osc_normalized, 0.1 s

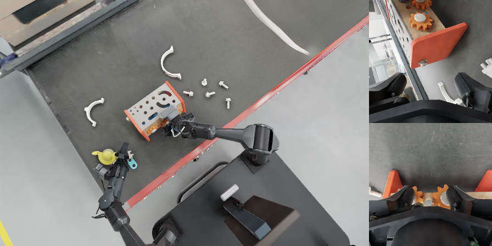R 368 -62 91, 45 1 -90, 2 100 2, 51. L 383 186 171, 65 -60 -47, -19 46 -87, 71. Camera 165 47 1021, 18 -15 -97, -64 -77 1

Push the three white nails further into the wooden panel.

[0.000, 0.000, 0.000, 0.000, 0.000, 0.000, -0.20, 0.000, 0.000, 0.000, 0.000, 0.000, 0.000, -0.68]
